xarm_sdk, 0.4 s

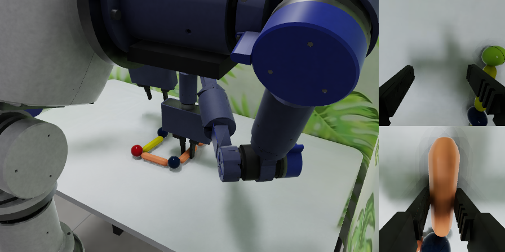R 406 -32 15, -1 1 -100, -3 -100 -1, 21. L 555 163 79, 25 2 -97, 8 -100 0, 53. Camera -346 -452 622, 75 41 -52, 48 -88 0
right.set_servo_cartesian([406.0, -32.0, 15.4, -179.6, 0.5, -1.8])
right.set_gripper_position(218)
left.set_servo_cartesian([554.8, 162.5, 78.8, 179.9, -14.6, 4.8])
left.set_gripper_position(552)

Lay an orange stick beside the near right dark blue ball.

right.set_servo_cartesian([402.9, -31.4, 15.6, -180.0, 0.4, -1.7])
right.set_gripper_position(104)
left.set_servo_cartesian([557.3, 162.4, 80.4, 179.8, -14.7, 4.3])
left.set_gripper_position(557)
